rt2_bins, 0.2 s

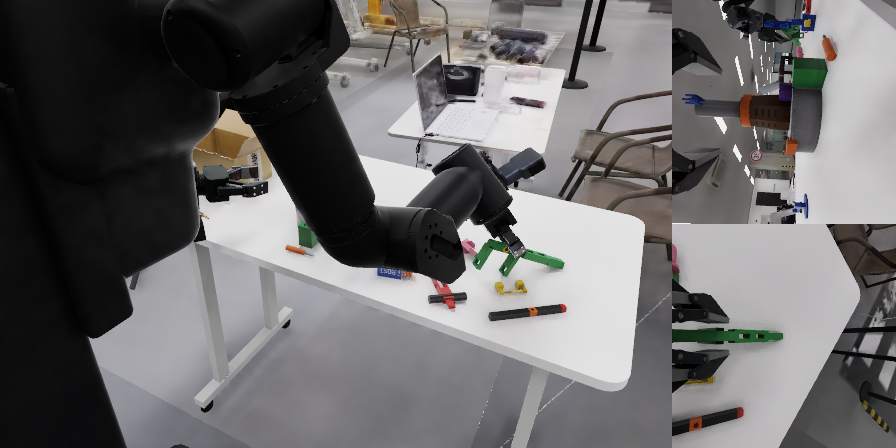R 537 -375 71, 42 -42 -80, -70 -71 0, 31. L 375 137 143, 82 -57 -8, 56 82 -4, 79. Camera -345 -555 631, 70 48 -52, 56 -83 -1

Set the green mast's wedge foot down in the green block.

0 129 128 128 127 128 128 255 128 128 128 128 128 128 67
